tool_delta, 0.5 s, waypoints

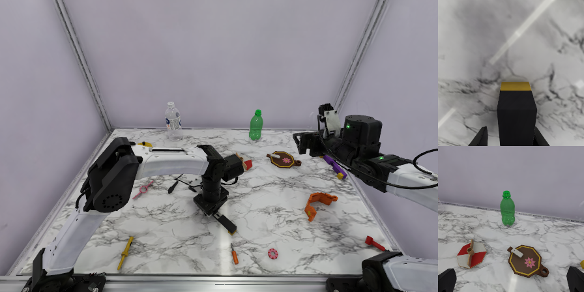R 295 400 539, -24 30 92, 97 3 24, 94. L -19 637 412, -1 100 0, 71 1 71, 41. Camera 659, 1 64 77, 100 -1 0

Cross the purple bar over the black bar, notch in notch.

R501502502500499500496 L499503497499500500501
